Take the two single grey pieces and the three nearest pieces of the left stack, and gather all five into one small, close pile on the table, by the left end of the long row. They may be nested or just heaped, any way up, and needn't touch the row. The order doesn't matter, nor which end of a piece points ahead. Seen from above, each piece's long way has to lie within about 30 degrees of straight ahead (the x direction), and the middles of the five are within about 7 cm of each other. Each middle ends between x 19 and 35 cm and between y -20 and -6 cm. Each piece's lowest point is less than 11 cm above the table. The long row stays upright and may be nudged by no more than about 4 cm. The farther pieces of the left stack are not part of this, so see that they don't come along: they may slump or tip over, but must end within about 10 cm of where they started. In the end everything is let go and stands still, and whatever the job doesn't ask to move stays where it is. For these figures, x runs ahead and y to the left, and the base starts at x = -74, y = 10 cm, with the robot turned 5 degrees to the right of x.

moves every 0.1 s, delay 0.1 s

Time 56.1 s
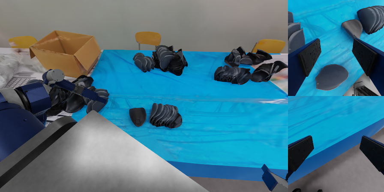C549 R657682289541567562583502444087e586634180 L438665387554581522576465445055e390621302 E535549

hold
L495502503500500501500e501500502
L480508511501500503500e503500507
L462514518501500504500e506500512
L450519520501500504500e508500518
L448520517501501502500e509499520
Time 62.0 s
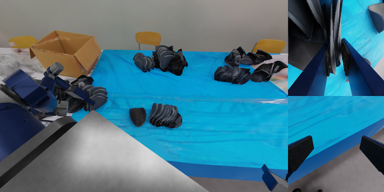C549 R657682289541567562583502444087e586634180 L412689400553585499574453452014e400610337 E535549

L494483502485498501490
L493489498491499501490
L492493495
L492500488
L492501486
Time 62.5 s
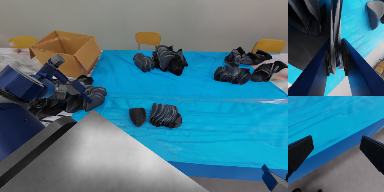C549 R657682289541567562583502444087e586634180 L409684397551585485576447461014e398599347 E535549

L492500487
L491500487
L491500487
L493501489
L493501489
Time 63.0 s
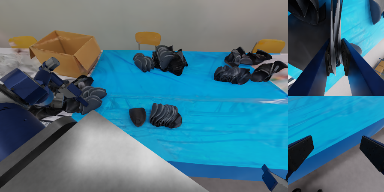C549 R657682289541567562583502444087e586634180 L405684392551585485576448461014e396604341 E535549

L493500488
L492500487
L492500488
L492500488
L492500488
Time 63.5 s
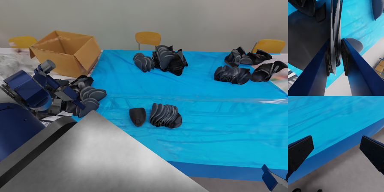C549 R657682289541567562583502444087e586634180 L401684386551585485576448462014e394608335 E535549

L492500487
L493500489
L492488479
L491476468
L501480478504495505490
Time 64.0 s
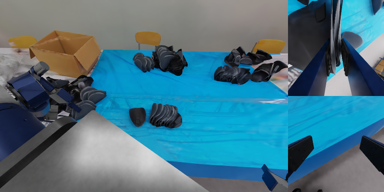C549 R657682289541567562583502444087e586634180 L397680377551585485576448461014e392612327 E535549

L514486494507490511490
L520488499508489512490
L519489500508489512490
L519489500509488512490
L519488501509488513490
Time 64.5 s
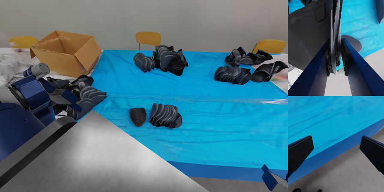C549 R657682289541567562583502444087e586634180 L404671375532594508592471473014e404625309 E535549

L520488501508489513490
L520487501508489512490
L519487500508489512490
L519487501509489513490
L519487501509489513490
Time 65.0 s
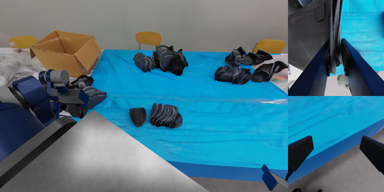C549 R657682289541567562583502444087e586634180 L413665375508597525599494490014e417631299 E535549

L519487501508489512490
L519487501508489512490
L518487501509488513490
L511492500505493507490
L503498499
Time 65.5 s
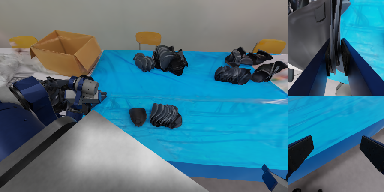C549 R657682289541567562583502444087e586634180 L424659376481591538598516510014e430634292 E535549

hold
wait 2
L504502501e501500501
L517509504498500499490e505500505
L534517506496499497490e510500510
L550523508495498496490e514499514
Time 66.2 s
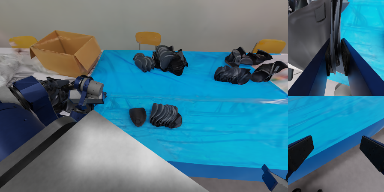C549 R657682289541567562583502444087e586634180 L428662376481591536598516512014e433633293 E535549

L562526508495498497490e518498516
L571526507496499498490e522497518
L576524504497499499490e524495520
L575519501499499502490e525494522
L571514499501500504490e525492521
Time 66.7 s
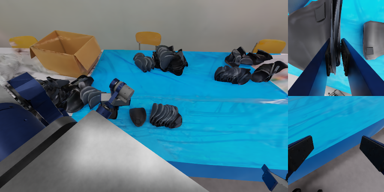C549 R657682289541567562583502444087e586634180 L467676379482594528598514515014e444632302 E535549

L565510499504500504490e525491520
L556505499506500505490e523490518
L546501499507501505490e521490516
L536499501507501504490e517491513
L525498502506500503490e513493509
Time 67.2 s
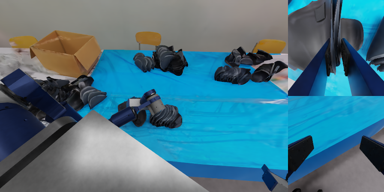C549 R657682289541567562583502444087e586634180 L492680378475590536596521516014e454628311 E535549

L514498501504500502490e508496505
L505499501e502498502
hold
hold
hold
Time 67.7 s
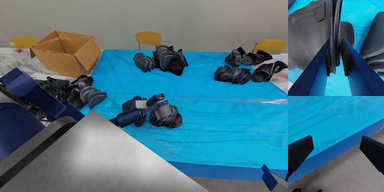C549 R657682289541567562583502444087e586634180 L497679378473588540596522517014e458626313 E535549

hold
L501505500
L501511500
L500514500
L499514500
L500513500
L500511500
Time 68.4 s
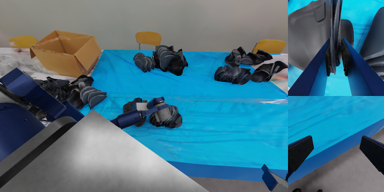C549 R657682289541567562583502444087e586634180 L498685378473587540596522517014e457627312 E535549

L500509500
L500509500
L500508500501500500490
L499508500
L499507500
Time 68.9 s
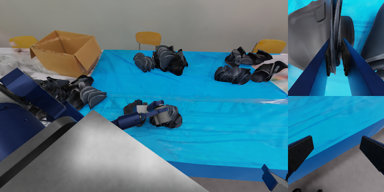C549 R657682289541567562583502444087e586634180 L498690378473587541596521517013e457627312 E535549

L500506500
L500505500
L500504500
L500504500
L500504500
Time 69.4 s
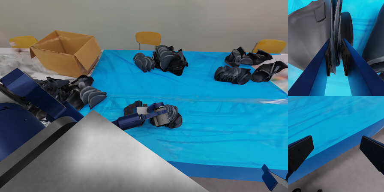C549 R657682289541567562583502444087e586634180 L498693378473587541596521517013e457627312 E535549

L500504500
L500504500
L499504500
L499504500
L500504500
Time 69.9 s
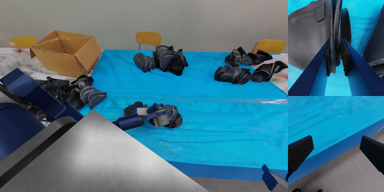C549 R657682289541567562583502444087e586634180 L498695378473587541596521517013e457627312 E535549

L500503500
L500503500
L500504500
L500503500
hold
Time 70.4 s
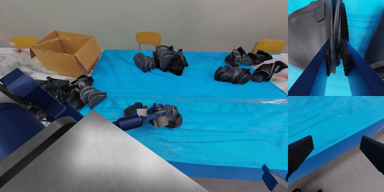C549 R657682289541567562583502444087e586634180 L498697378473587541596522517013e457627312 E535549

hold
hold
hold
L500500500500499500531
L500500500500499500531
L500500500500500500517
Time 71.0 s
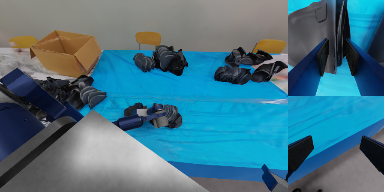C549 R657682289541567562583502444087e586634180 L498698378473587541596522517035e457627312 E535549

hold
hold
hold
L506479491
L512459481
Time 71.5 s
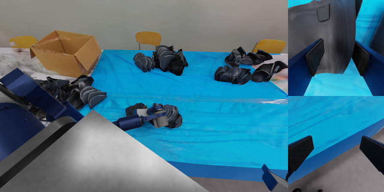C549 R657682289541567562583502444087e586634180 L498696378472587541596522518043e457627311 E535549

L516453477
L515454477
L499467483498502505500
L484480488496504511500
L479484490496504513500
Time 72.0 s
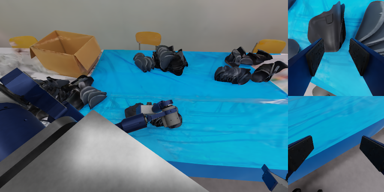C549 R657682289541567562583502444087e586634180 L502676368469586540595527515043e463626308 E535549

L479484490496504513500
L488490494498503507500
L497497498
hold
hold
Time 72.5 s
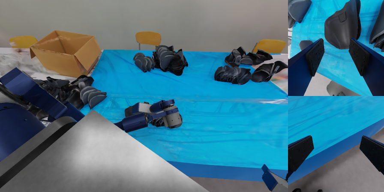C549 R657682289541567562583502444087e586634180 L495671365459583538591540510043e463625309 E535549

hold
L495503500500500502500e501500497
L483513498499500507500e500502489
L466524494498500514500e498505477
L452532487496502520500e497506467
L443535478494505524500e495506461
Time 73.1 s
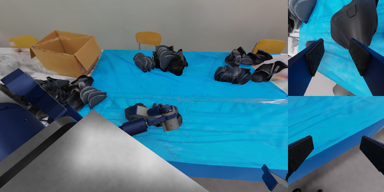C549 R657682289541567562583502444087e586634180 L482680363445575537582557507043e462627301 E535549

L439535470492508527500e494505458
L442531465489510527500e495502459
L452525464487511524500e496500464
L465518470489510518500e497498472
L480511480493507511500e498498482
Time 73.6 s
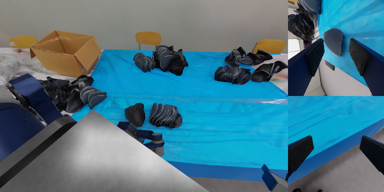C549 R657682289541567562583502444087e586634180 L455694347423551538548586481043e460628284 E535549

L492504491497503504500e499499493
L499501498
L500500500
hold
hold
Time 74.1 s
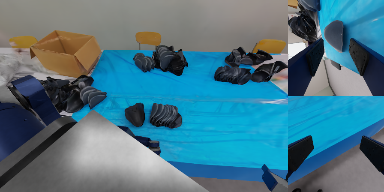C549 R657682289541567562583502444087e586634180 L453696345422550538545587478043e459628280 E535549

L495503502
L490505504
L489506505
L490506504500499500500
L491505503
L492504503
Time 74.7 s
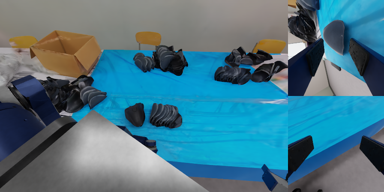C549 R657682289541567562583502444087e586634180 L449698347422550538545587478043e457629280 E535549

L494503503
L495503503
L494503502
L494503502
L495503502
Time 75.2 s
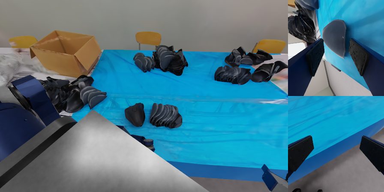C549 R657682289541567562583502444087e586634180 L446700348422550538545587478043e455630281 E535549

L496503502
L496502501
L496502501500499501500
L496502501
L497501502
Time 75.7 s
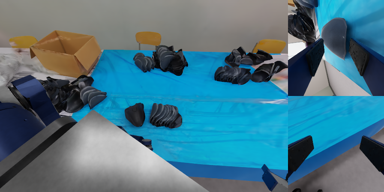C549 R657682289541567562583502444087e586634180 L444701349421549537544587478043e454630282 E535549

L497501502
L497502502
L497502501
L497501501
L496502501
